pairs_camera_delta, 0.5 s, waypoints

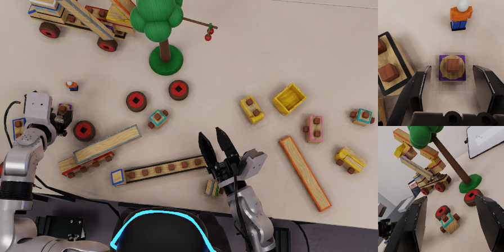R 47 18 813, -41 -90 17, 70 -18 69, 48. L -318 -38 928, 10 -51 86, 99 12 -5, 45. Camera 917, 0 -27 -96

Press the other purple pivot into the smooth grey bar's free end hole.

R: rotation rx=+0.0 ry=+0.0 rz=+0.1 grip=+1 | L: position x=+2 y=-4 z=+14 rotation rx=-0.6 ry=+0.2 rz=+0.2 grip=-1
